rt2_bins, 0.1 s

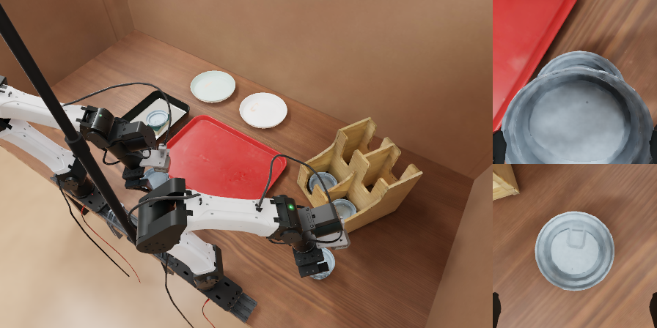R 194 -459 124, 27 -29 -92, -74 -68 0, 95. L 132 48 117, 18 -28 -94, -85 -53 -1, 88. Camera -165 -501 965, 48 33 -81, 57 -82 0

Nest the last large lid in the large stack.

0 126 130 123 124 124 128 0 129 126 123 130 130 128 29
